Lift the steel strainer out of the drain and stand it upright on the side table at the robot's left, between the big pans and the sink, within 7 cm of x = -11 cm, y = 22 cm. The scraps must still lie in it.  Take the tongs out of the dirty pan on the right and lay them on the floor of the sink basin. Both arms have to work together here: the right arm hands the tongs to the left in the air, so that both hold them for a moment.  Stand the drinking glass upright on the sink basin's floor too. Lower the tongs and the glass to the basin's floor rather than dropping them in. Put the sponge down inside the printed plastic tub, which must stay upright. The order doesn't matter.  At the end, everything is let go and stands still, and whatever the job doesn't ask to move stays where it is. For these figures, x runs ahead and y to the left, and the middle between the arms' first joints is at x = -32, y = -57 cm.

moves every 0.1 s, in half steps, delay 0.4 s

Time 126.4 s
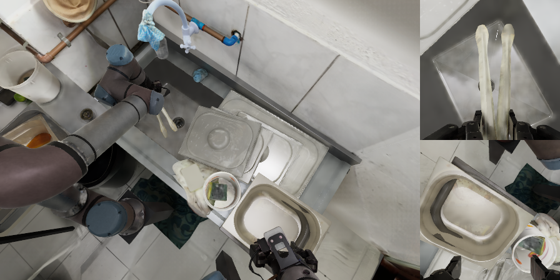C572 R543666228502596528400500509088 L434732373513599498410511459036

L514728488458492488490
L511744474457490487490
L509748461457490487490
L504736452459488488490
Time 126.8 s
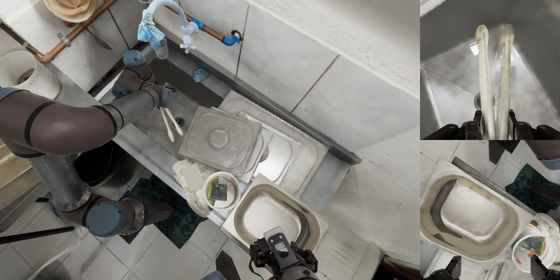C572 R543666228502596528400500509088 L437760375518596480411507455036

L502708449465490489490
L500672453470490491490
L498626462478492493490
L498580474486494496490
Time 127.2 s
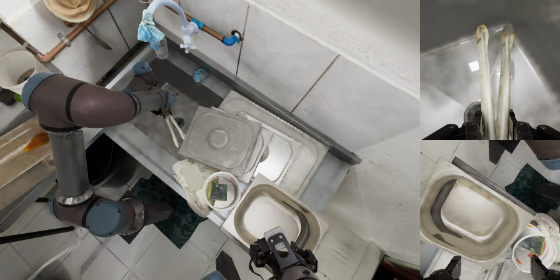C572 R543666228502596528400500509088 L439788372524590464413503450036

L499546485492498498490
L498524492
L501512497
L500506500
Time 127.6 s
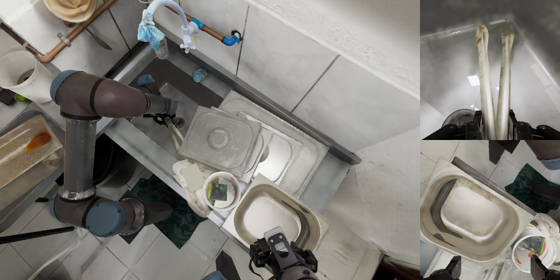C572 R543666228502596528400500509088 L438807367529584455415500447036

hold
hold
hold
hold
